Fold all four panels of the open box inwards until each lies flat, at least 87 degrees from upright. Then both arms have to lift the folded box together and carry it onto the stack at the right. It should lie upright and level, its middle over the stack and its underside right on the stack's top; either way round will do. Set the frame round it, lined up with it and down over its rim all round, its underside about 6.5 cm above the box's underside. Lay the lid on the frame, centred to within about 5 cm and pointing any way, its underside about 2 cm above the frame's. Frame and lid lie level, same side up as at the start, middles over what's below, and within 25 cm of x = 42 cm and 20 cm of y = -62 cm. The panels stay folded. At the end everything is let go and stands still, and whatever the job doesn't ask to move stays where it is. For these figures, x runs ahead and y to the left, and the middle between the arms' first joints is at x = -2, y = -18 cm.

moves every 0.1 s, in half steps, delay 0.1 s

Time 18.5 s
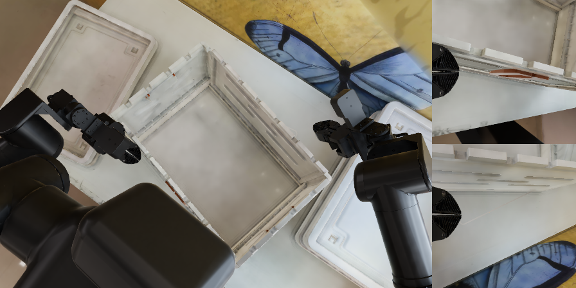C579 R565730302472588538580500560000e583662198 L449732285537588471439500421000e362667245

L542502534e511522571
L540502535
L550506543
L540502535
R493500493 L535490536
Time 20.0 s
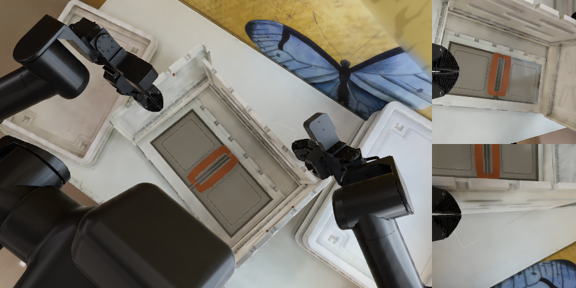C579 R548732287472588538580500560000e581667187 L460710316537588470438500421000e368664284

R466502465 L485486569e494452543
R471496466501502502500 L480494575
R472494468 L482500574
R482496478 L489500547
R493476480504506502500 L490514544e504472527
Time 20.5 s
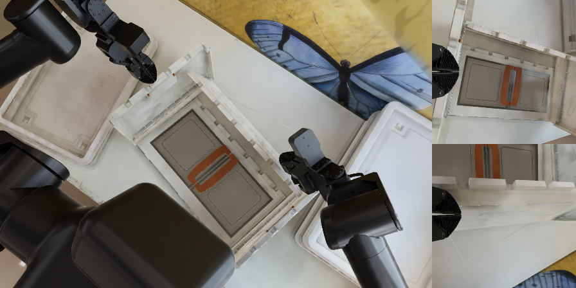C579 R541731281471588538580500559000e580668182 L457710330537588471439500421000e369658291

R503456476508510501500 L487528554e508472531
R505454477508510501500e504484460 L482528554
R512450479508512504500e507478458 L491540539
R525438480510514503500 L493554532
R528436480511514502500 L494560526
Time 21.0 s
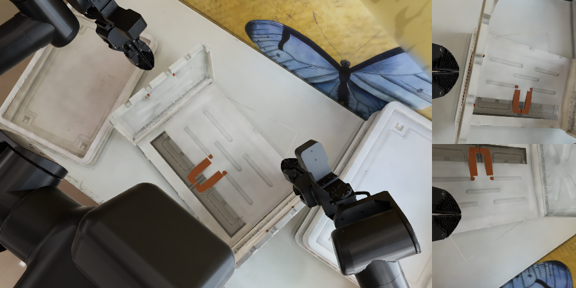C579 R543718276473584547586499551000e579665171 L453719341537588471438500421000e371657295

R534448471512514504500 L498544521
R543458460513516505500 L499532516e514506510
R538474461508514504500e492444413 L501522512e510500510
R541494454507512503500e481442411 L499510506
R551502447507512503500
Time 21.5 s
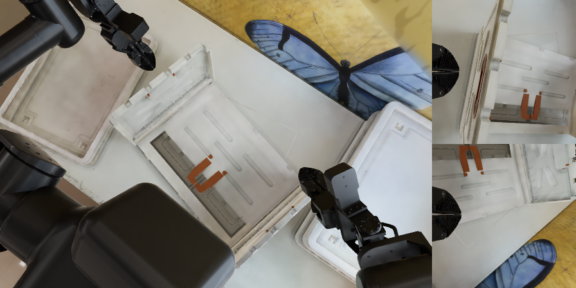C579 R552707269476576560591497541000e574658152 L453727344537588471439500421000e374660296

R546510438506514505500
R543524443509516506500
R539542445510518507500
R529540455505514507500
R517544468502512506500
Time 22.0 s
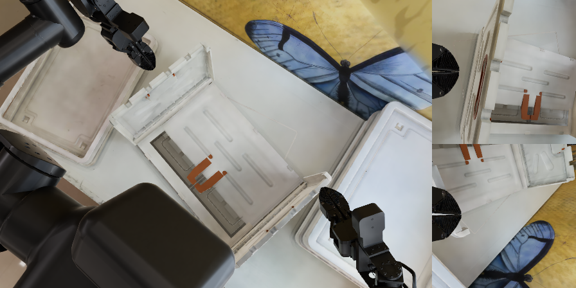C579 R563713256480570569596498529000e558656133 L453727344537588471439500421000e374660297

R513542484505508504500
R507544485503508505500
R505536487503508505500 Le500490507
R505528489502506503500 Le500490507
R503522490
